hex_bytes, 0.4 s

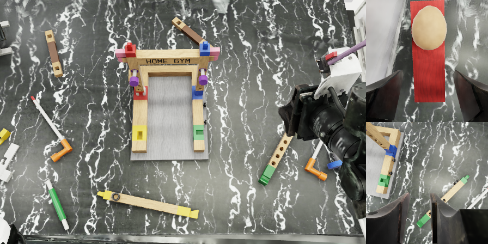R 221 571 239, -23 56 79, 97 10 22, 30. L -509 731 507, -17 73 66, 97 -1 26, 73. Camera 803, 2 94 34, 100 -2 0

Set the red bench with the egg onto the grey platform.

8058008028008087FFAD87F57FE8127F87F48072C2
